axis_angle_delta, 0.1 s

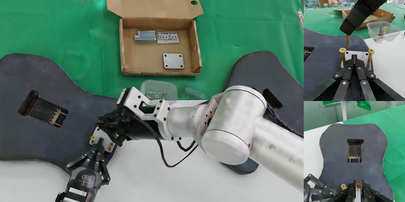R 370 165 122, 25 54 -80, 90 -43 -1, 11. L 331 171 62, 88 -33 -34, -35 -94 0, 0. Camera 136 198 885, 35 -19 -92, -8 -98 18

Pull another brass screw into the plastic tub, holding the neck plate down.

right position: 2.3 -3.9 1.4; rotation: 0.36 0.40 -0.84 2.5; gripper: 0.0
